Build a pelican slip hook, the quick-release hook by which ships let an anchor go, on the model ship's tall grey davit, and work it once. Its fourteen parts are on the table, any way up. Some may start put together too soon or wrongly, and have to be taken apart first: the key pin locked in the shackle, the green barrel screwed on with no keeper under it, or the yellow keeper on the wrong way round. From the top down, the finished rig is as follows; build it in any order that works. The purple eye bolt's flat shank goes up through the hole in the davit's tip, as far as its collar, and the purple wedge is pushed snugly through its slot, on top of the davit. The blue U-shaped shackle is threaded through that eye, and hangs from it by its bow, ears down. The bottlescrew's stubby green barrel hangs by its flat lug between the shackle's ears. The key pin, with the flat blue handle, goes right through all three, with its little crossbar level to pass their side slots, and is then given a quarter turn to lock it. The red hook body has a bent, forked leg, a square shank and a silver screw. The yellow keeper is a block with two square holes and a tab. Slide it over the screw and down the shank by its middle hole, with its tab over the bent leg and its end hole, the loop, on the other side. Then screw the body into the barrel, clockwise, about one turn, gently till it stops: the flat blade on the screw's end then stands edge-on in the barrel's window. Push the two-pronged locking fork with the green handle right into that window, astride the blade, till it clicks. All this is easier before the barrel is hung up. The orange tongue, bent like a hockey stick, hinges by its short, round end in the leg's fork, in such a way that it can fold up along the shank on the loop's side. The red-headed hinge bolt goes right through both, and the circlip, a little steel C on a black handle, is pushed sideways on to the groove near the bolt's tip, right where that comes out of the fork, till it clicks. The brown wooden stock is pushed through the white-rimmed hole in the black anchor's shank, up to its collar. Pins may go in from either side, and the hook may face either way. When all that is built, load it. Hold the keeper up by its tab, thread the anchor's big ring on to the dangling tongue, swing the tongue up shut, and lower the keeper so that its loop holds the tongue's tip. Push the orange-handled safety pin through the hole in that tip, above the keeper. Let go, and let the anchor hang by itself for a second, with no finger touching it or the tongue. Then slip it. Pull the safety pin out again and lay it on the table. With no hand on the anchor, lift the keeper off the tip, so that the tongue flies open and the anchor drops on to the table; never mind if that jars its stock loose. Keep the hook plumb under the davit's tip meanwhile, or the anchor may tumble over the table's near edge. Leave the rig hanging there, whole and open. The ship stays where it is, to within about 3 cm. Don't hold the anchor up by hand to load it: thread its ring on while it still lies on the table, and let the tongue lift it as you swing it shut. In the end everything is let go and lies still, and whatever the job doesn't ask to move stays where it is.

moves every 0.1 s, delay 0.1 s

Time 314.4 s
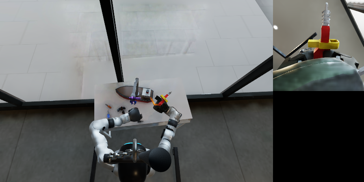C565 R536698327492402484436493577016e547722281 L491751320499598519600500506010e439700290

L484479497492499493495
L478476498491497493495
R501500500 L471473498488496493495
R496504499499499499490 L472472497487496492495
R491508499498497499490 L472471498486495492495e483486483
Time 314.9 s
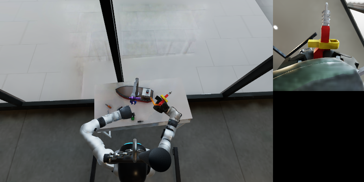C565 R536698327492402485436493577016e547722281 L479743318504600501599496512010e430692284

R488508498498497499490 L475474500488495493495
R482512497498496500490 L476472500487495493495
R478515496498495500490 L475470499485494492495
R482512497498495500490 L481474501489495493495
R477515497497494499490 L482472501488494493495
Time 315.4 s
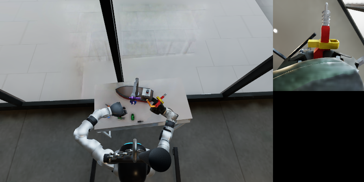C565 R529703326493401487432495573016e544725280 L467734318512597480597493522010e425688280

R471519495497493500490 L481470500485493493495
R476515496498494500490 L485475502489494493495
R476514496498494499490 L490475502489494493495
R471516495497492499490 L491473501487493493495
R474515495496493500490 L493475502489494493495
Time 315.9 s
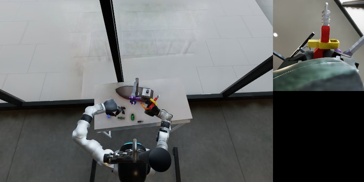C565 R518710324494401491425498566016e539728279 L460725317519590461595494532010e425685279

R471514495496492500490 L496474502488493493495
R468515494496492500490 L497472503487493493495
R471513495496493500490 L499475503490494493495
R469510495496492500490 L502474503489493492495
R465511494495491499490 L505471503486492493495
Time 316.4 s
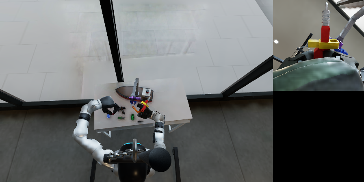C565 R508715322496400496419501559016e533730278 L459717317527579445592496540010e426684280

R471508495496492499490 L505476503489493494495
R469505495497492500490 L509475503487492493495
R466504495496491500490 L512473503485491493495
R460503493495490500490 L519468503482490491495
R461502493495490499490 L523469502481491491495
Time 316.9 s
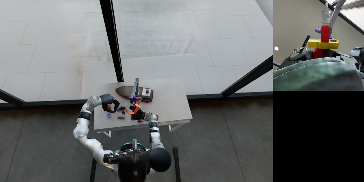C565 R493718320496400502412504547016e527730279 L463707317539563433586501551010e427681281

R474500495497493500490 L517478502487494493495
R480500496498494499490 L516481502489494494495
R481500496498495500490 L516482502491494495495
R481499496498495500490 L518481501491495495495
R483500496498495500490 L515484501492496495495
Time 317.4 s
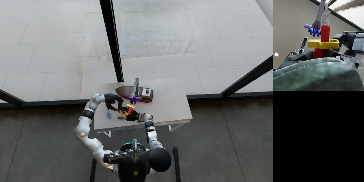C565 R486718319496400505409505541016e522729280 L469701317548547426582506557010e429678282

R486499496499496500490 L513490501494497495495
R488499496500497500490 L511494501496497496495
R489499497500497500490 L510497501497497496495
R489499497500497500490 L510498501498497497495
R489499497499497500490 L509498500498497497495
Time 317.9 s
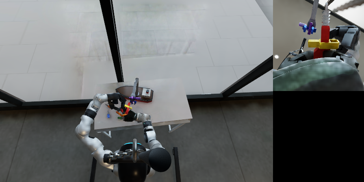C565 R482718319496400507408507538016e520728281 L475700317552538424580510560010e431678283

R490498496499497500490 L508499500497497497495
R492498497 L506498501498498497495e499505501
R493498497 L504497502500498497495
R495498497 L502495502
R495498497 L502493501
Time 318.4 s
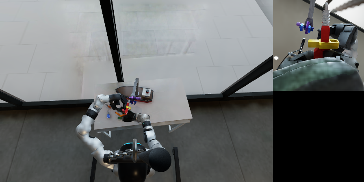C565 R481718318495400508407507537016e519727281 L477701317554533423579511561010e431679284

R495498497 L501495502
R495498497 L501495502
R496499498 L500496502
R498500499 L500497501
hold
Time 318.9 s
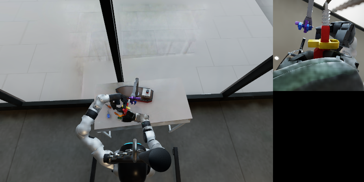C565 R479717318495400508407507535016e519727281 L477700317555534424579509561010e431679283

hold
hold
hold
L499502501497501502495
L498504503494501504495
L498506502494501504495
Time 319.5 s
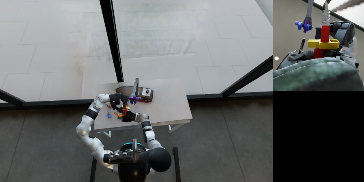C565 R479717318495400508407507535016e519727281 L477700317555533423579511561010e431679284

L498507501497500502495
L499507499
L500508498
L500506498
L500504498
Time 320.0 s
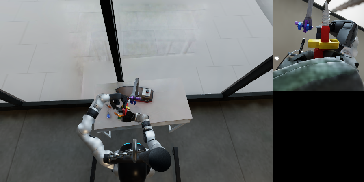C565 R479717318495400508407507535016e519727281 L477702317554532422578514560010e432680285

L500503499
L500503499
L500503499
L500503499
L500502499
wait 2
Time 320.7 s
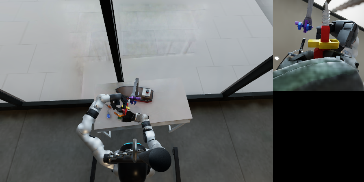C565 R479717318495400508407507535016e519727281 L477703317554532422579515560009e431680285

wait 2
L500501501
hold
L500503501
L500504500
L500506500
L500506500
L500505499
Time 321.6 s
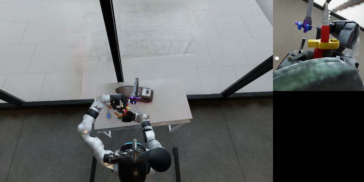C565 R479717318495400508407507535016e519727281 L476705317554532422578515560009e431681285

L501505499
L501506499
L501506499
L501506499
L501505499
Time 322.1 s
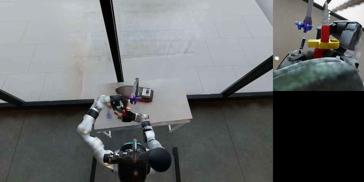C565 R479717318496400508407507535016e519727281 L476707317554532422578515560009e431682285

L501505499
L501506498
L501506499
L501506499
L501505499
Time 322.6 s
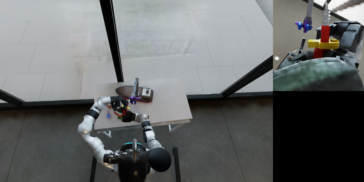C565 R479717318496400508407507535016e519727281 L477710317554532422578515560009e431683285

L501505499
L501503499
L501502499
hold
hold
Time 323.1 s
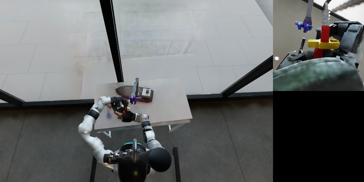C565 R479718318495400508407507535016e519727281 L477711317554532422578514560009e431683285

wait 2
L500501500500500501524
L500501500500500501524
L500501500499500501516
L500499500500500500511
L500499500500500500508
L499498500500500500507
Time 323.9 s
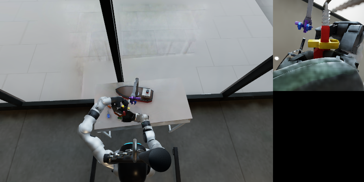C565 R479718318495400508407507535016e519727281 L477712316553532422578516560020e431683285

L500498500500500500506
L500499500500500500505
L500499501500500500505
L500498500501500499505
L500499500501500499505
hold
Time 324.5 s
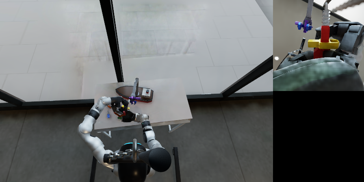C565 R479718318495400508407507535016e519727281 L476711316553532422578516560022e431683285

hold
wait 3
L501500500
L494492512500498501500
L488485523500497502500
L487486522501497502500
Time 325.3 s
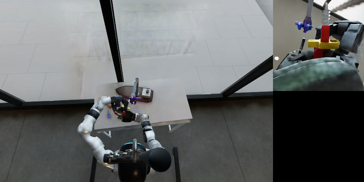C565 R479718318495400508407507535016e520728281 L476709319553532422578516560022e432683286

R514504501504504500490 L489497518503492504500
R529508503507508500490 L491508514504490507500
R534510502509510500490 L493513514505488510500
R537511502510511499490 L494519512505487511500
R539510503511512499490 L496523509505486512500
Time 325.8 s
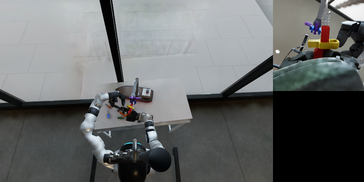C565 R489720318496400498411503545016e524728281 L473711326561542432568518572022e433683287

R533509503509511498490 L497521507504488510500
R534509503510512499490 L500525505505487512500
R537508504512514499490 L503529505506484513500
R540505506511518499490 L506534501507482515500
R537500506509519500490 L508537499507482515500
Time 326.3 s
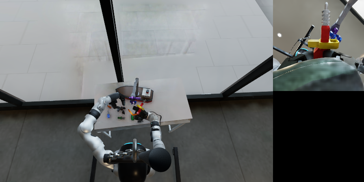C565 R505723320493402482421495561016e531729280 L475722328566556451547520586022e433682286

R531491506506521502490 L512538495507482516500
R526484508503522503490 L514537495508481516500
R516474508503522503490 L518538490506482515500e512513512
R507470509502520503490 L519536489507483514500e516519514
R503475506502515502490 L514526491505488510500
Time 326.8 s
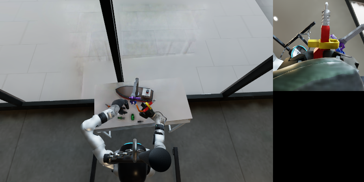C565 R513716323490403480443489581016e534732275 L483739325563574475518517597022e437685289

R502481505504512500490e500503495 L514522492506489510500
R500485504506509498490 L517525491506488510500
R498487502507507497490 L518527488504488509500
R498492501509505496490 L516526490505488509500
R498494501511503495490 L516526492506487510500
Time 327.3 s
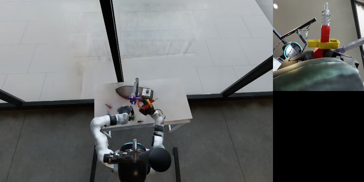C565 R513709324486405473454482587016e532733274 L492749319556582490501511599022e447695294

R499497501511502494490 L518526490505489509500
R500501501508502494490 L510520494504490508500
R500502501507502495490 L505518498504493506500
R500501501506501495490 L504517498503496504500
R500501501505501495490 L503517498503497504500e510519495
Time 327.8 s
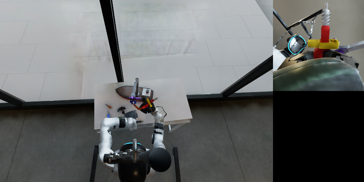C565 R512708325480411460454472584016e533731277 L499758315550587500489506599022e457705294

R501501501505501496490 L503515498502498504500e508518494
R501501501504501496490 L503512500502499503500
R501501501503501497490 L502508502503499503500
R501502501503501497490 L501508500503499503500
R501501501503501497490 L501509499502500502500
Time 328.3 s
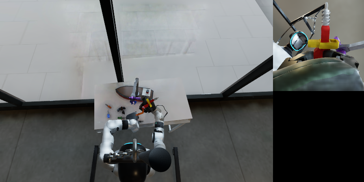C565 R512707325477414454453468583016e533729279 L501763315547588504484504599022e460710293

R501501501503501497490 L501509499502500502500
R501501501502501497490 L502509498
R501501501501501497490 L500507498
L498504500502501502500
L498503499
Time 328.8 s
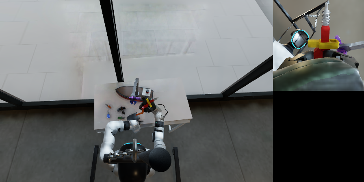C565 R512708325475416452453467582016e533729280 L502765314547588505483503598022e462712292

L498503499
L498503499
L499502499
L499502499
hold
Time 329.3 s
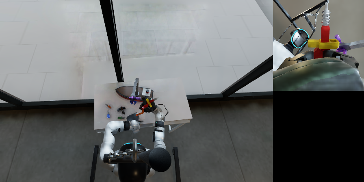C565 R512708325474416452452468582016e534729280 L502765314546589506483502599022e462712292

hold
hold
hold
L501504500
L502509499
L501511500
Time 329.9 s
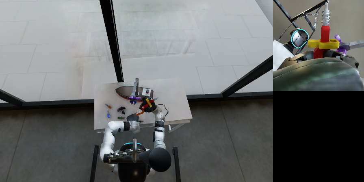C565 R512708325474416452453468582016e534729280 L502767314545589506484502599022e463713291

L501510501
L500508502
L500507502
L500507501
L500506501499500500493
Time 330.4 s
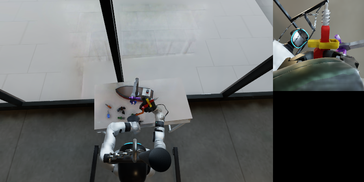C565 R512708325474416452453468582016e534729280 L503770314545589506484501599022e464715290

L500504501499500500493
L500504501500500500487
L500504501500500500490
L499503501500499500483
L499502500500499500487
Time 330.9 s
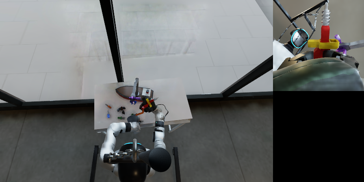C565 R512708325474416452453468582016e534729280 L502772315545589506484502599010e465715290

L500501500500500500495
L500501500500500500495
L499501500499500500495
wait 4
L500486499
L500471499
L502473499
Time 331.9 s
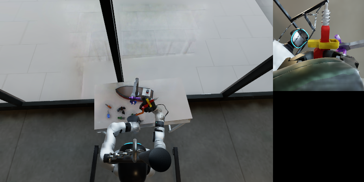C565 R512708325474416452453468582016e534729280 L502769315544589506484502599009e463713291

L497472502500505498496
L489469508502508497496
L486463510502511495496
R496508500495498500490 L487465509501514493496
R493515500489496499490 L483465513502516493496
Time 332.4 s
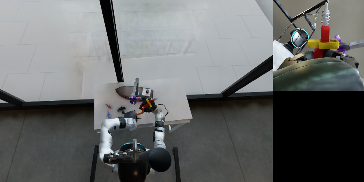C565 R512708325474416452452468582016e534729279 L496758318547588502492502600009e455705294

R492519500487495498490 L484470513503515494496
R490522500484493498490 L484472513504516494496
R488524500483492498490 L484471513503518492496
R490521500485494499490 L485474514504514494496
R491521499486494499490 L492476510503515494496
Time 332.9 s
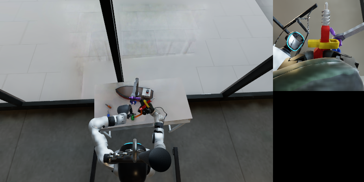C565 R508716325474409468444487582016e533730278 L485745325555583493514499599009e440693292

R491520499487494499490 L492477510503514494496
R491519499487494499490 L491476512504513494496
R493515499490496499490 L493482510504509496496
R494513499491497500490 L501484507504507497496
R494513499491497500490 L507485504503505497496
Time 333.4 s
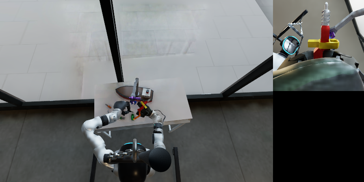C565 R505722325474406480439500579016e533731277 L483739326559579483531497595009e435688289

R495512499491497500490 L507485504503503497496
R495512499492497500490 L507486504503502498496
R495511499493497500490 L508486504503503497496
R495511499493497500490 L508486503503503497496e499500499
R495508499494497500490 L508486503503503497496
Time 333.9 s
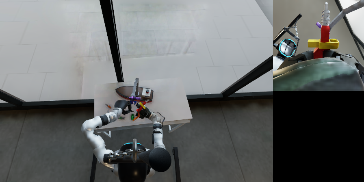C565 R503726325473404488437508577016e533731277 L485736326559578481535496594009e435687289

R496505499496497501490 L506487504503502498496
R497503499497498501490 L503490504503501499496
R498502499 L503491504503500499496
R499501499 L503492504503500499496
R499501499 L502492504503500498496
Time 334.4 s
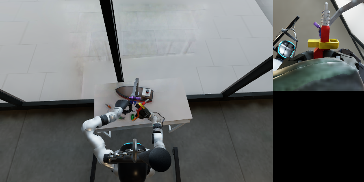C565 R503728325473404491435512575016e532730278 L486735326559578480537496593009e435687289

R499501499 L502491504503500498496
L502493503503500499496
L501496502
L500498501
hold
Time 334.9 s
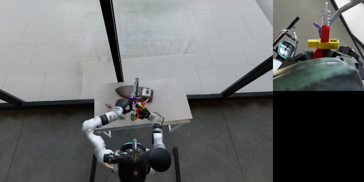C565 R502728325473404492435512575016e532730278 L487733327560578482537493593009e435687288

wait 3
L500500499501502497496
L500500498502505494496
L500500497503508492496
L500501496503509492496
L503501496502506495496
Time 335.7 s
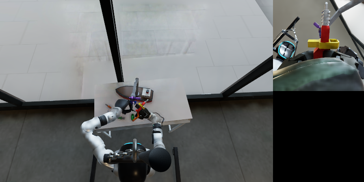C565 R502728325474404492435512575016e532730278 L487732327565574481543486589009e433688287

L505502496501503498496
L506502496
L503502497
L502502498
L501501499
